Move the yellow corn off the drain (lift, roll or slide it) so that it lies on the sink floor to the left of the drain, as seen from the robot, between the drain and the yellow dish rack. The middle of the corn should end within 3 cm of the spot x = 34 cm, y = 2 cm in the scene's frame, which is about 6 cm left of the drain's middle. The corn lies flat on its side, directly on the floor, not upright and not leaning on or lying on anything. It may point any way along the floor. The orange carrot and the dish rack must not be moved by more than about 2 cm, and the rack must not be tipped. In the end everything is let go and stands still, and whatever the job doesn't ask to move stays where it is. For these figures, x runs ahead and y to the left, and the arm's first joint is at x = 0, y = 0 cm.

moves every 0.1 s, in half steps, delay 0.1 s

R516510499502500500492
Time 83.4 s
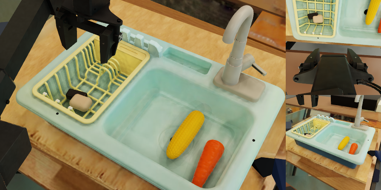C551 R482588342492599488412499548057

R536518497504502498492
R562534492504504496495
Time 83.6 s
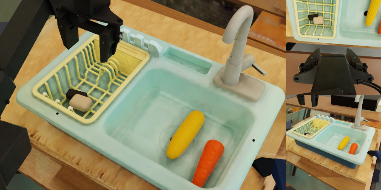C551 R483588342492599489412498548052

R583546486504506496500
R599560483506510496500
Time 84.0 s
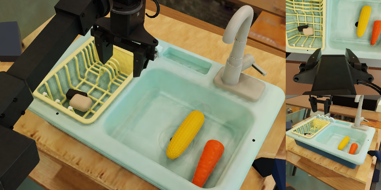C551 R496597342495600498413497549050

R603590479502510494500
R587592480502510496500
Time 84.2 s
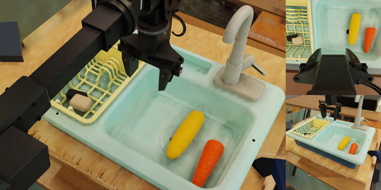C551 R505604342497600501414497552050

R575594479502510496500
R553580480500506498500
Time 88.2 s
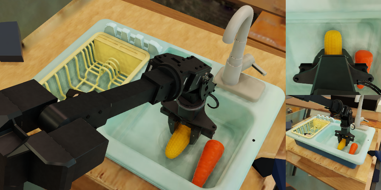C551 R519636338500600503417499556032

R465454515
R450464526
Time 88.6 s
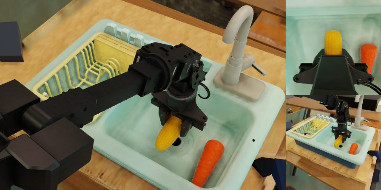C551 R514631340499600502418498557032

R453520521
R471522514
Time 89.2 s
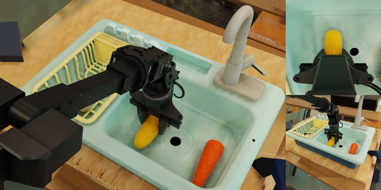C551 R506636343500600503417498556032

R494502502
R494500504
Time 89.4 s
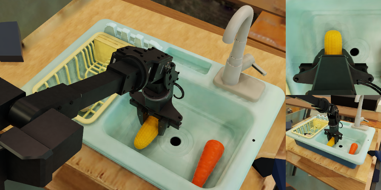C551 R506636343500600503417498556031

R494500504
R494500504
R494500502
R496500502
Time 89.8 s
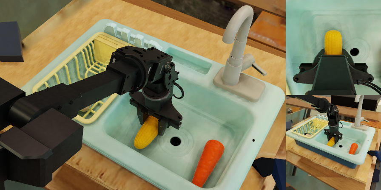C551 R506636343500600503417499556031

R496502502
R496502502
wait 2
R498500502500500500514
R498500500500500500511
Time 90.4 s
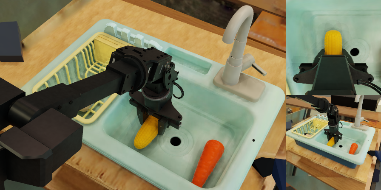C551 R506636343501600503417499556032

R498500500500500500507
R504498498
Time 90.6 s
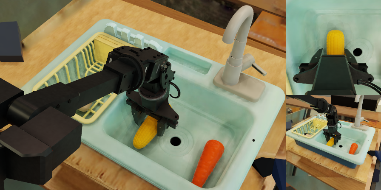C551 R505637344500600503416499555041

R506498500
R506498498
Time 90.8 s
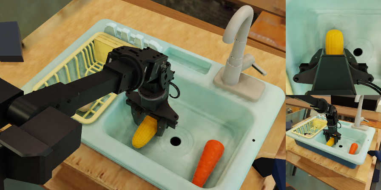C551 R505637344500600503416499555041

R504478498500502500507
R504456498500502500507
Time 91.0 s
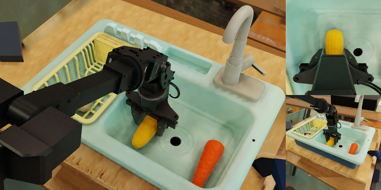C551 R504637344500600503416499555042

R497422490
R497392486
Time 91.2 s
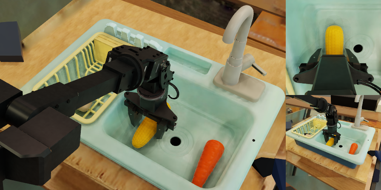C551 R503634342498600499416499555047

R497398484506500496500
R497422480506500496500
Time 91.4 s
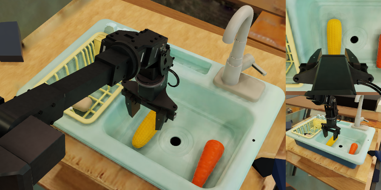C551 R503625341498600499416498555047

R499456486
R504476496
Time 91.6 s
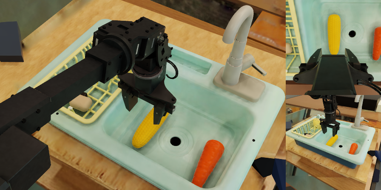C551 R502620339498600500416498555047

R506486498
R506488498
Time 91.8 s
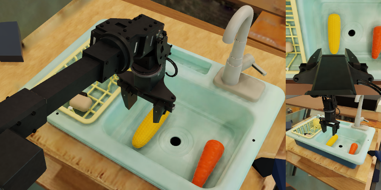C551 R502619339499600501416498555047

R504490498
R504488500
R504492498
R504496498
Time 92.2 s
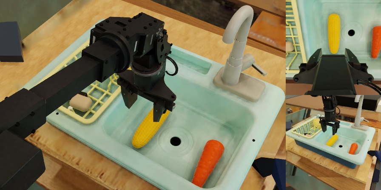C551 R502618339499600501416498555047

hold
hold
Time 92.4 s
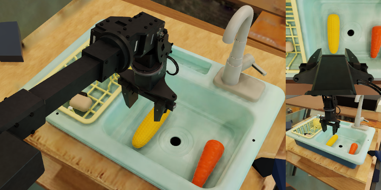C551 R502617339499600501417498555047

hold
hold
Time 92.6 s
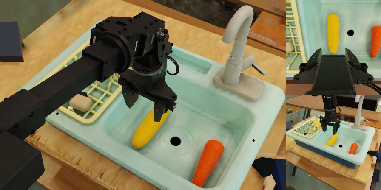C551 R502617339499600501417498555047

hold
hold
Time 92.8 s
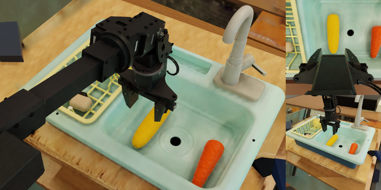C551 R502617339499600501417499555047

hold
hold
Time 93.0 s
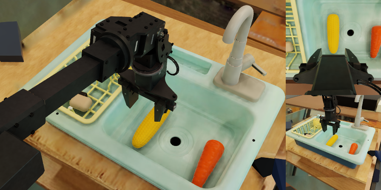C551 R502617339499600501417499555047

hold
hold
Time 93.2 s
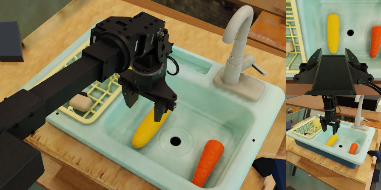C551 R502617339499600501417499555047

hold
hold
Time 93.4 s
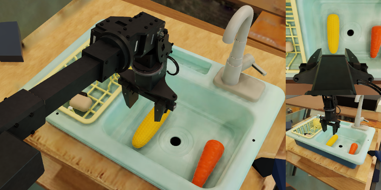C551 R502617339499600501417499555047

hold
hold
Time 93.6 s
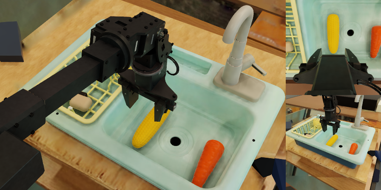C551 R502617339499600501417499555047

done
